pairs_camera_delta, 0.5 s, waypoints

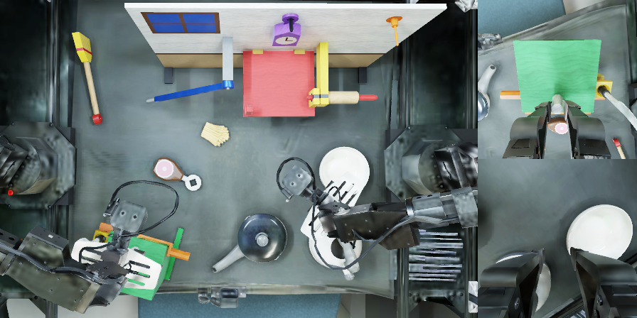R 196 90 784, 8 -10 99, 61 -78 -13, 29. L -212 189 690, -1 3 100, -96 -28 -1, 16. Camera 868, 2 -2 -100

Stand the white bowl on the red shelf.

R: position x=+0 y=+0 z=+0 rotation rx=-0.1 ry=+0.0 rz=+0.1 grip=-1 | L: position x=+0 y=-2 z=+1 rotation rx=+0.2 ry=-0.4 rz=-0.2 grip=+18
